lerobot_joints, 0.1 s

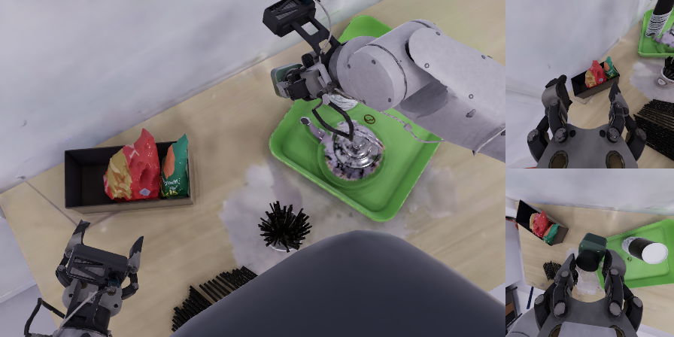R joints -57 -38 63 -114 -28 32 72, 452 -236 272, 46 23 -85, 12 -97 -20, 51. L joints 107 -69 -82 -125 94 -25 -17, 382 119 266, 76 -55 -34, -65 -69 -34, 73. Camera 183 -3 1096, 21 -12 -97, -50 -86 0
{"right_j1.pos": -57.3, "right_j2.pos": -37.8, "right_j3.pos": 63.3, "right_j4.pos": -114.4, "right_j5.pos": -28.0, "right_j6.pos": 32.1, "right_j7.pos": 72.3, "right_grip.pos": 42, "left_j1.pos": 106.5, "left_j2.pos": -69.0, "left_j3.pos": -81.6, "left_j4.pos": -125.1, "left_j5.pos": 93.9, "left_j6.pos": -25.0, "left_j7.pos": -16.8, "left_grip.pos": 60}

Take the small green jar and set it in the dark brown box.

{"right_j1.pos": -57.6, "right_j2.pos": -38.0, "right_j3.pos": 59.0, "right_j4.pos": -117.0, "right_j5.pos": -28.4, "right_j6.pos": 29.7, "right_j7.pos": 69.9, "right_grip.pos": 38, "left_j1.pos": 106.9, "left_j2.pos": -67.4, "left_j3.pos": -79.6, "left_j4.pos": -123.8, "left_j5.pos": 97.1, "left_j6.pos": -25.1, "left_j7.pos": -12.1, "left_grip.pos": 60}
